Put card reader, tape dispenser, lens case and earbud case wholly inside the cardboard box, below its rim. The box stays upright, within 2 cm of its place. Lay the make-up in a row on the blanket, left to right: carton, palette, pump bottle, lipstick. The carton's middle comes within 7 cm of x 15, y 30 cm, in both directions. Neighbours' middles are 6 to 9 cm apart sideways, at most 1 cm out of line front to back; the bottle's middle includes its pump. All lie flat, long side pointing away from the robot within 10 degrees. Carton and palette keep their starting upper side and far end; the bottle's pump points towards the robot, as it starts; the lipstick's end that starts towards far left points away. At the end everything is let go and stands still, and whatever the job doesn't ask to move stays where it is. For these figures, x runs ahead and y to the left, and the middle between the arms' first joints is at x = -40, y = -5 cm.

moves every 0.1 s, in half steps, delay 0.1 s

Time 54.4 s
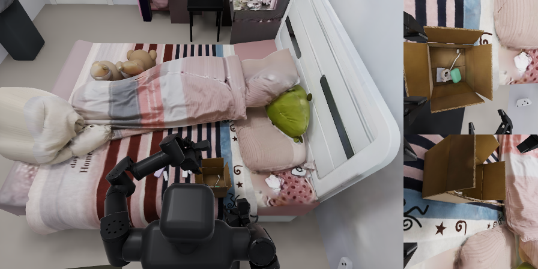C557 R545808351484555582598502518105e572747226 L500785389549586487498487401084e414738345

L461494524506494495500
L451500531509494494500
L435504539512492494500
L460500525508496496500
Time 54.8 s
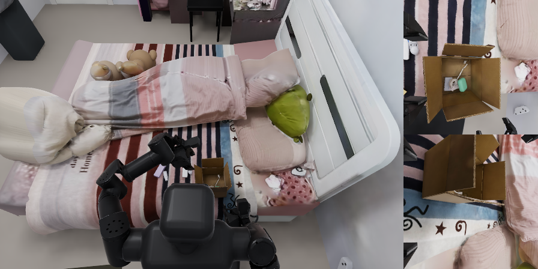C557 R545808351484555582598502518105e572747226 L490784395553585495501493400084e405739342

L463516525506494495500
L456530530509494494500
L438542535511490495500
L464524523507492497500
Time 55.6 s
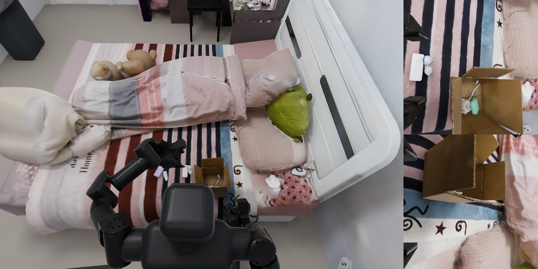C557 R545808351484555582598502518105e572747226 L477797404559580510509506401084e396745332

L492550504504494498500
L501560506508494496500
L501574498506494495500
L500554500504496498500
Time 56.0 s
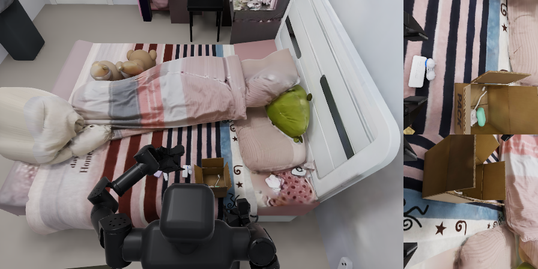C557 R545808351484555582598502518105e572747226 L476809406560578516513511401084e396750328

L498544499501496498500
L500538503
L500540500501498498500
L499532502
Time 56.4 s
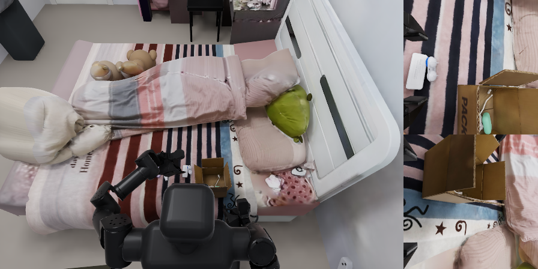C557 R545808351484555582598502518105e572747226 L476817406561577519515513402084e398753325

L498528499
L500522500
L500518500502498501500
L500518500
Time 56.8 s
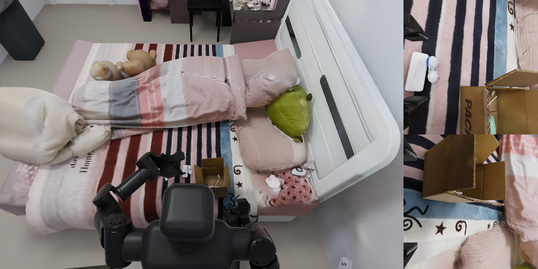C557 R545808351484555582598502518105e572747226 L476822406561576520515513402084e400755325

L501518498
L500518500501498498500
L498514499
L498508499
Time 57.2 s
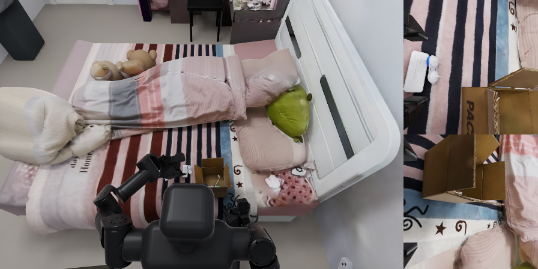C557 R545808351484555582598502518105e572747226 L477825406562576521516514402084e401756324

hold
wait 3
L514520508
L528542513
L533548509
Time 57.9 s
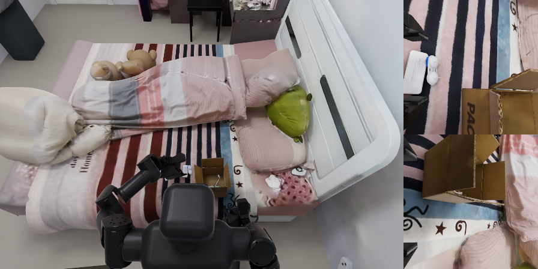C557 R545808351484555582598502518105e572747226 L479827407562575522517515402084e403757325

L526544509
L519532508
L515524506
L509518504
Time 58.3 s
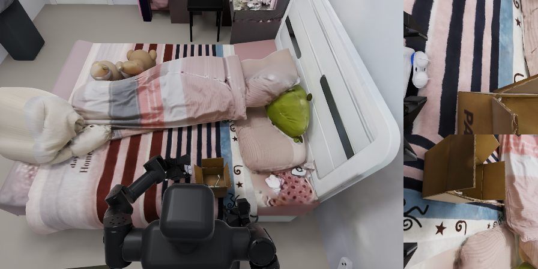C557 R545808351484555582598502518105e572747226 L484835409562576522517514402084e411759327

L508514503
L506510502
L504508501
L502504501500502500464
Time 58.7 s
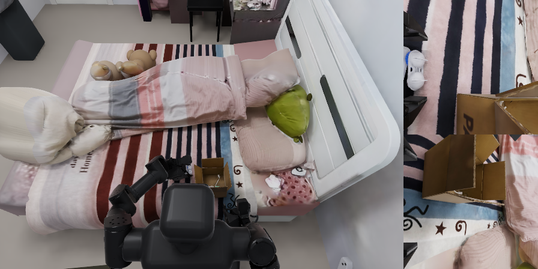C557 R545808351484555582598502518105e572747226 L486837409562576522517514402084e414759328

L500502500500502500464
L500502500499500502474
L501502498499500502487
L500502497500500500487
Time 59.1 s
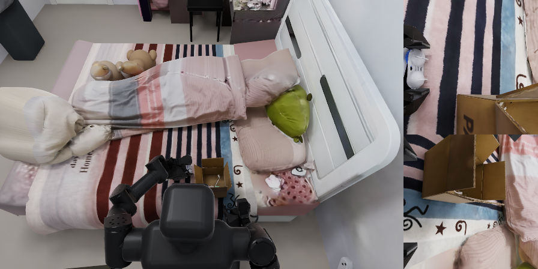C557 R545808351484555582598502518105e572747226 L486838410562576521517514402062e415759329

L500502497500502500487
L500484497
L498466499
L503438502
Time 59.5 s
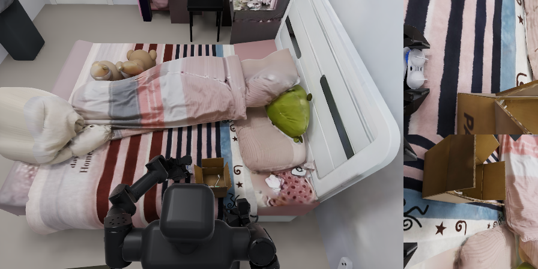C557 R545808351484555582598502518105e572747226 L486836409561576521516514402062e413758329

L505420503
L505442506
L505476503
hold
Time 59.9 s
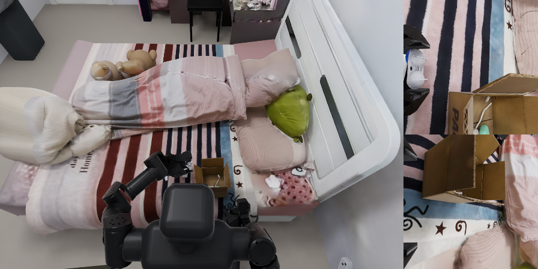C557 R545808351484555582598502518105e572747226 L486825409562576521516514402062e409756329

hold
hold
L499468502494502501490
L497438500493504503490
L497402508493508503490
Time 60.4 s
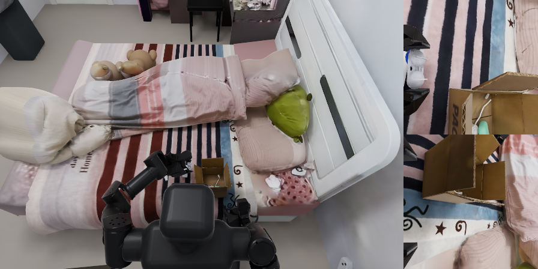C557 R545808351484555582598502518105e572747226 L485822408561577518515511402062e408755330

L495392504490510503490
L495382507491508506490
L498382503489508505490
L517386493489510505490
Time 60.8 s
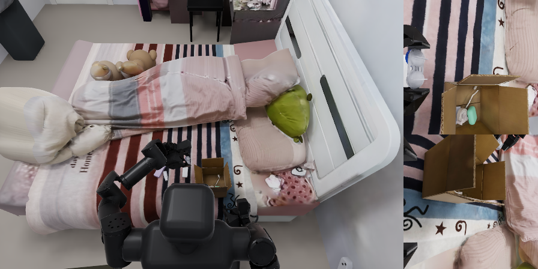C557 R545808351484555582598502518105e572747226 L484802408559580507508502400062e405747336

L530396482490508507490
L548422468491508506490
L551448463492508504490
L549466459491508506490
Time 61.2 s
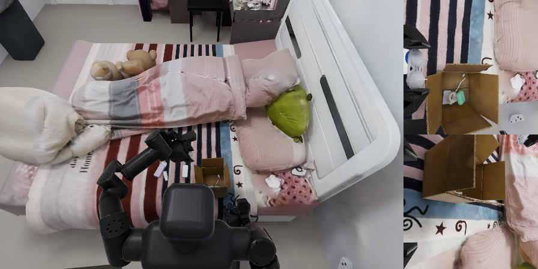C557 R545808351484555582598502518105e572747226 L490783403556583497504494400062e408738343

L553480457493508507490
L555494454493506507490e542504513
L554504448491506506490e545508510
L535502468493504503490
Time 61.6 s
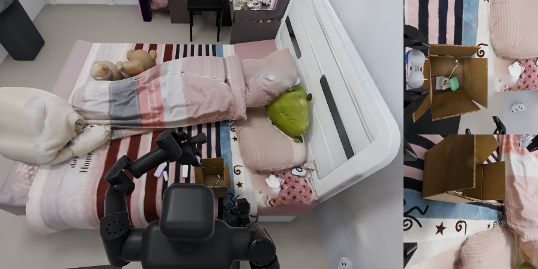C557 R545808351484555582598502518105e572747226 L501780394551585490500488401062e415737346

L530516472495504504490
L536530467493504507490
L547538455490508507490
L536550464491506509490
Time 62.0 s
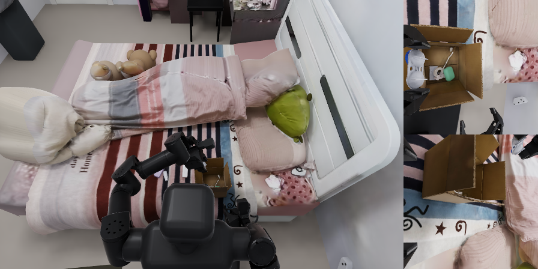C557 R545808351484555582598502518105e572747226 L509784387548586483496483402062e422738347

L527562473491504509490
L526568474490504510490
L515540486494502505490
L509542491497502505490
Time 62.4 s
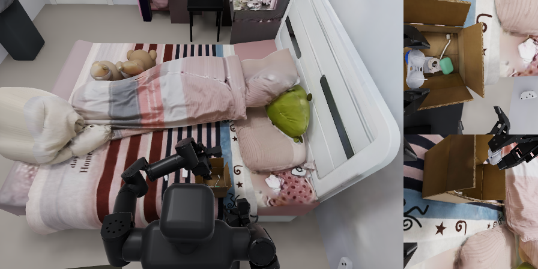C557 R545808351484555582598502518105e572747226 L515795381543587476494476403062e430741347

L509560494495502507490
L513576485491504509490e534506497
L506546492495502507490e519498501
L501544498
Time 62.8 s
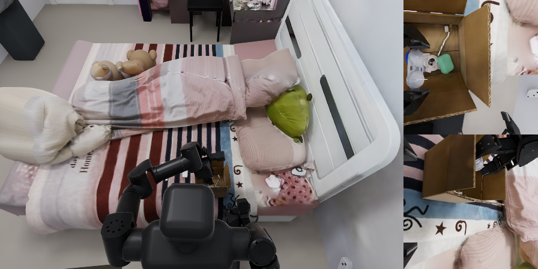C557 R545808351484555582598502518105e572747226 L517806378539588471493472404062e435742346

L508552499499502502490
L507560490
L503538495
L504530498
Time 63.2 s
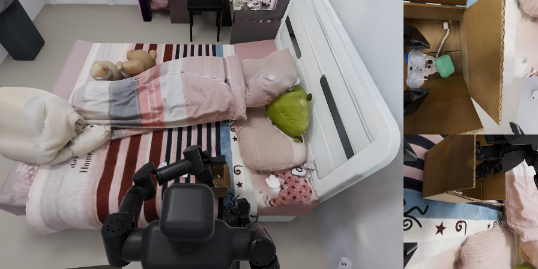C557 R545808351484555582598502518105e572747226 L518815378537588470493471405062e439744345

L506528499
L503530495
L501524498
L503516500
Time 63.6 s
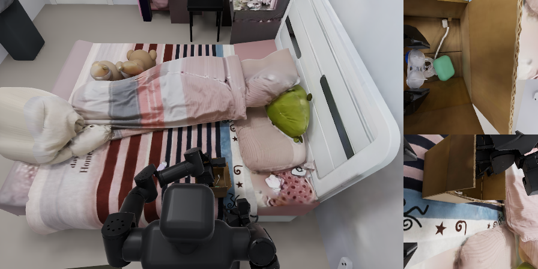C557 R545808351484555582598502518105e572747226 L519821377537588470493471405062e441746343

L503514500
L502514497
L502516497e503496502
L504516498e505494503
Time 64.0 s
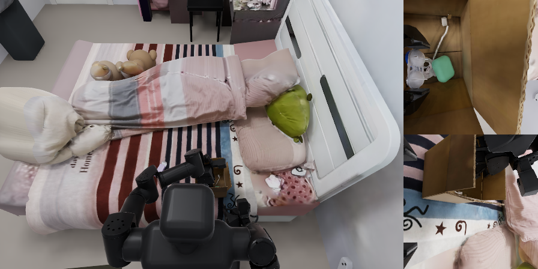C557 R545808351484555582598502518105e572747226 L520823376537588470493470405062e442747342

L502510501
L500504500502500501514
L502500501502500501512
L502500501500500500509
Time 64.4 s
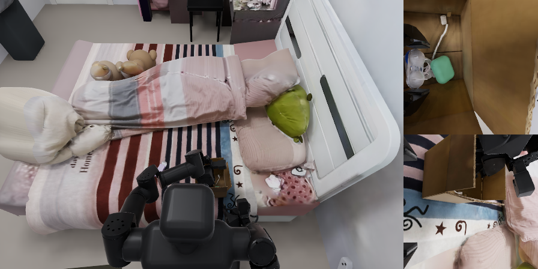C557 R545808351484555582598502518105e572747226 L520825376537588470493471405067e442746343

hold
hold
hold
hold
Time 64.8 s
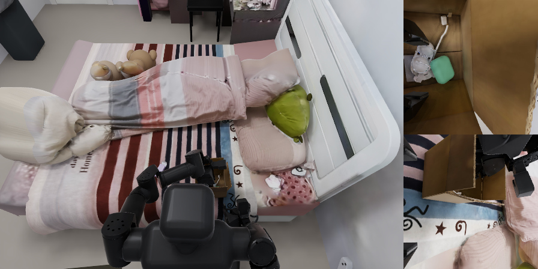C557 R545808351484555582598502518105e572747226 L520825376537588470493471405072e442746343

hold
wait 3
L494472505
L490444510
L488414516504494498500
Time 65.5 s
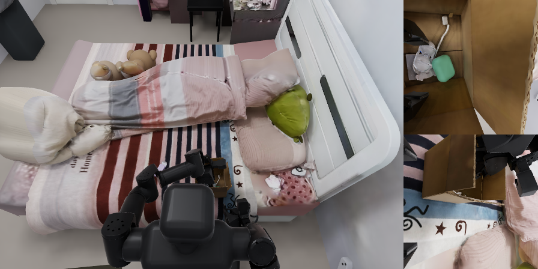C557 R545808351484555582598502518105e572747226 L519822377536588470493470405072e441745344

L488398513504488498500
L486398512508478496500
L488406513512468494500
L476422510510464493500
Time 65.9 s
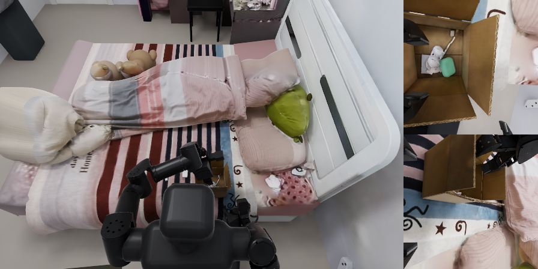C557 R545808351484555582598502518105e572747226 L515804380540589479506474404072e433742346

L467434508509464491500
L450456508509464491467
L443470508510464493467
L426482511509458494476e411494483
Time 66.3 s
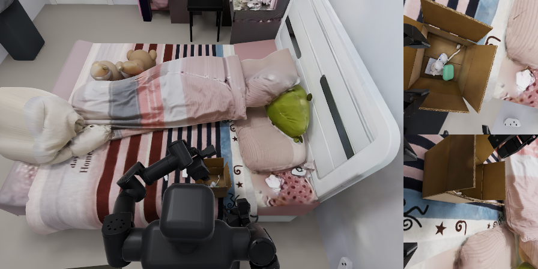C557 R545808351484555582598502518105e572747226 L509793381547588495528480406055e424746343

L418484515511454495493e417516465
L415496513509450494500e428540446
L417508509509452494500e440554433
L425518505508456496500e452552429
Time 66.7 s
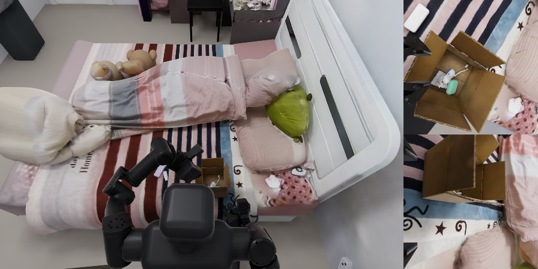C557 R545808351484555582598502518105e572747226 L495792384548586515553485417040e411749337

L437520502505460496500
L449524503506462499500
L452528502504462501500
L458530497504462501500e456510449
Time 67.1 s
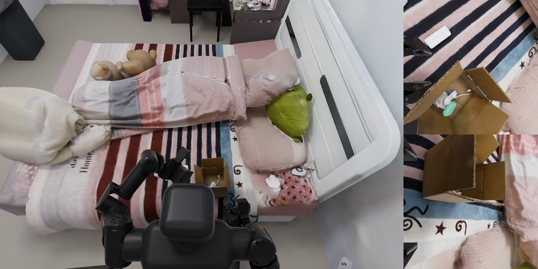C557 R545808351484555582598502518105e572747226 L482797385542585533575488435040e403758323

L457532499506462502500e456506449
L460538494507464505500
L467538491505464503500
L464534496505462503500
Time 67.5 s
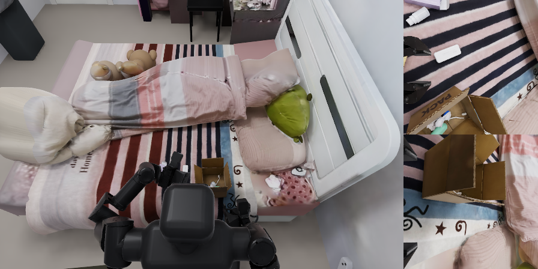C557 R545808351484555582598502518105e572747226 L474803386529583547591492458040e398762312

L462532498507462505500
L464532496507464505500
L464532496505464503500
L460534498505462503500
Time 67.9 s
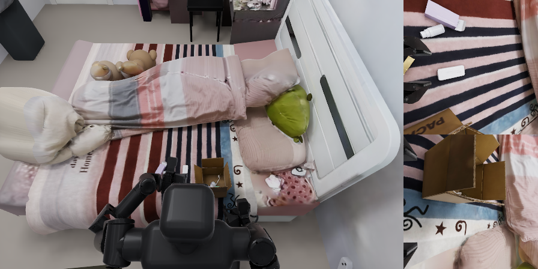C557 R545808351484555582598502518105e572747226 L466810386512581557599497484040e399767302

L458534497505462503500
L454536496505462503500
L452536498505466503500
L468526497503478502500
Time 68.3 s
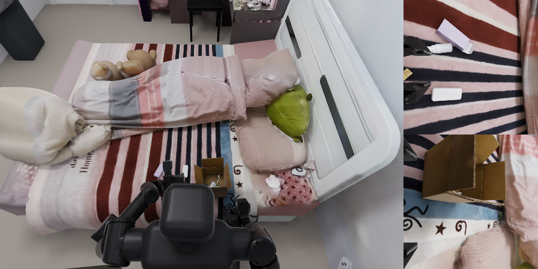C557 R545808351484555582598502518105e572747226 L457816386494579561599499511040e402771293

L476522500502486501500e515510479
L477520505502488501500e514508483
L475522504500490503500
L479518505502492501500
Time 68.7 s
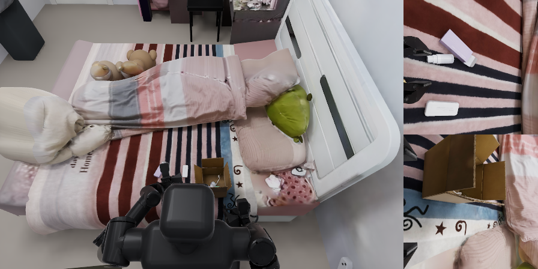C557 R545808351484555582598502518105e572747226 L452821387486577562598500522040e405773289

L483514503502494501500
L486512502500494500500
L488510503500494500500
L486510502502494501500
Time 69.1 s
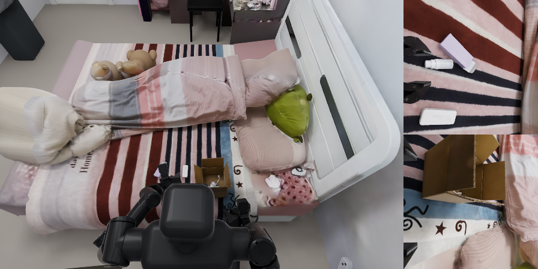C557 R545808351484555582598502518105e572747226 L449823388484577562597499526040e405773288

L486512502502494501500
L490510500
L496504499
hold
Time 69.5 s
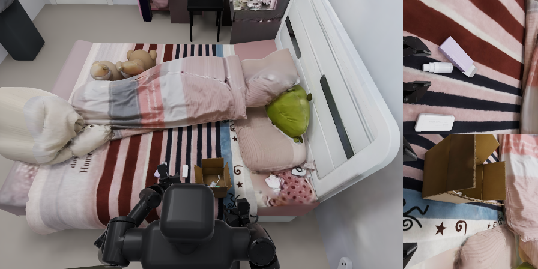C557 R545808351484555582598502518105e572747226 L448825388482576562596499529040e406773288

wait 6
L494520515
L488540531499502502500
L486546534
L491540530
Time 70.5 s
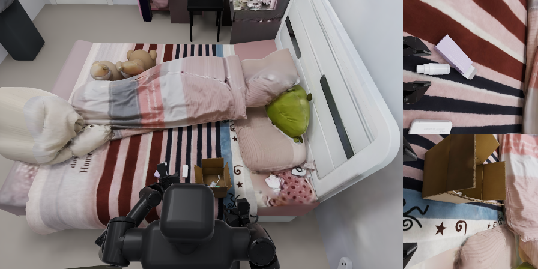C557 R545808351484555582598502518105e572747226 L446830392482576562596500529040e407773290

L495530524
L494524518
L498518513
L499514509
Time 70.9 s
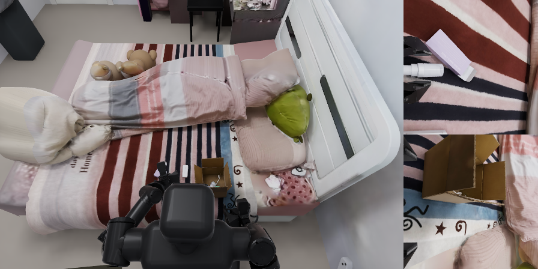C557 R545808351484555582598502518105e572747226 L444836397481577562596500529040e409773294

L501508508
L501506506
L502504504500500500470
L502502501500502500470
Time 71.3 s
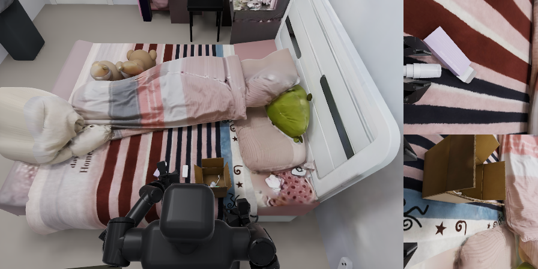C557 R545808351484555582598502518105e572747226 L444838398481577561596501529036e409773295

L502500501500502500479
L502500501500500500488
L503500500500500500488
L503500500500500500488
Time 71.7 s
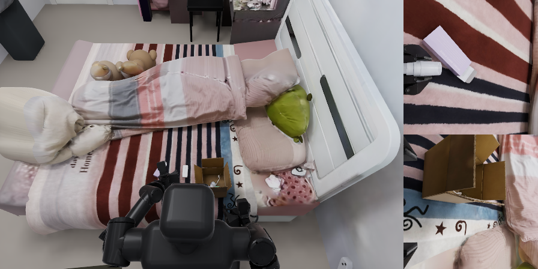C557 R545808351484555582598502518105e572747226 L444838398481577561596500529023e409773295

L500482500
L500464500
L500438503
L500424503
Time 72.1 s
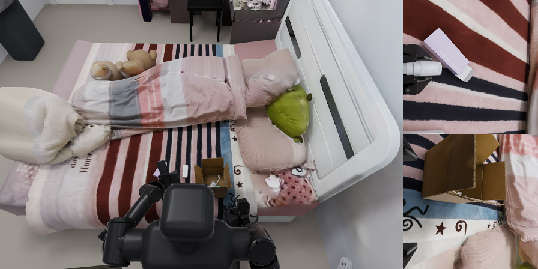C557 R545808351484555582598502518105e572747226 L444833397481577561596501529023e408773295

L501448506
L501480506
Le506504495
hold
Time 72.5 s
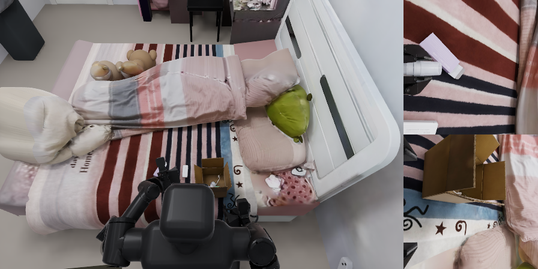C557 R545808351484555582598502518105e572747226 L444825398481577561596501529023e407773295

hold
hold
hold
L516496526500516500490
L533494550500530500490
